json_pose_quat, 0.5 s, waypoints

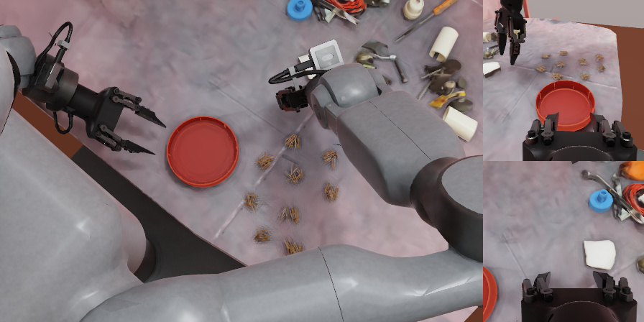R 445 -100 56, 15 33 -93, 89 -45 -2, 69. L 205 30 76, 28 -76 -58, -94 -35 1, 51. Camera 104 -256 1250, 14 12 -98, 66 -75 0
{"right": {"position": [0.445, -0.100, 0.056], "rotation": [0.103, -0.839, -0.513, -0.151], "gripper": 0.069}, "left": {"position": [0.205, 0.030, 0.076], "rotation": [0.263, 0.732, -0.505, 0.374], "gripper": 0.051}}

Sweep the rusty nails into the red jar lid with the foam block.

{"right": {"position": [0.503, -0.105, 0.056], "rotation": [0.079, -0.834, -0.531, -0.126], "gripper": 0.082}, "left": {"position": [0.185, -0.017, 0.066], "rotation": [0.312, 0.653, -0.603, 0.335], "gripper": 0.040}}
